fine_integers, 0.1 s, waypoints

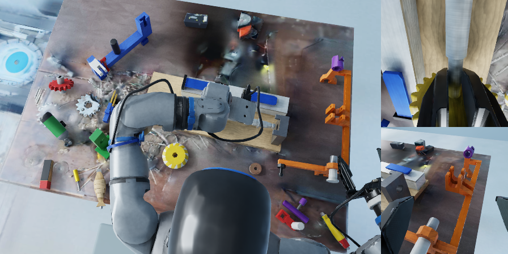R 231 -274 144, 89 37 -26, 37 -93 -2, 82. L 299 40 64, 17 -1 -98, -98 4 -17, 12. Camera -1 41 859, 31 6 -95, 19 -98 0
23075,-27405,14427,-22771,-4234,-17327,8180,29852,4020,6400,-20906,21774,-1984,1191

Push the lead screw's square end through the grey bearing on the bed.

23076,-27393,14454,-22761,-4244,-17336,8180,30285,3872,6905,-20664,21733,-2241,0
